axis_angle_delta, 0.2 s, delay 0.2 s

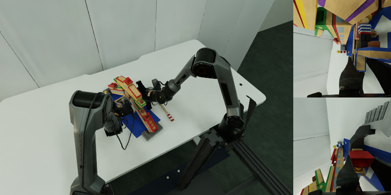R 395 -45 57, 75 28 -59, -60 -9 -80, 51. L 375 98 66, 82 -25 -51, -56 -17 -81, 45. Camera -179 207 804, 55 -30 -78, -48 -88 0

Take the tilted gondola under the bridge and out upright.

right position: 0.2 0.3 0.8; rotation: 0.04 -0.97 0.23 1.5; gripper: 1.1
left position: -1.0 0.3 -1.4; rotation: 0.69 0.65 -0.32 3.9
